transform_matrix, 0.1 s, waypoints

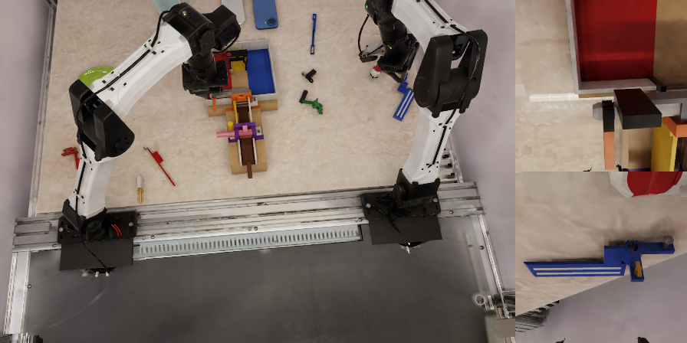R 337 -437 97, -26 -45 -85, 82 -57 5, 42. L 296 77 132, -3 -1 -100, 3 -100 1, 18. Camera -143 -11 912, 28 -2 -96, -8 -100 0
right matrix: 0.511 0.820 -0.258 0.337 0.687 -0.570 -0.451 -0.437 -0.516 0.054 -0.855 0.097; gripper: 0.042
left matrix: 0.999 0.031 -0.029 0.296 0.031 -0.999 -0.007 0.077 -0.029 0.006 -1.000 0.132; gripper: 0.018

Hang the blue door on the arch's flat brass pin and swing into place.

right matrix: 0.526 0.812 -0.251 0.347 0.684 -0.580 -0.443 -0.439 -0.506 0.062 -0.861 0.090; gripper: 0.034
left matrix: 0.999 0.029 -0.029 0.296 0.028 -0.999 -0.022 0.077 -0.030 0.021 -0.999 0.132
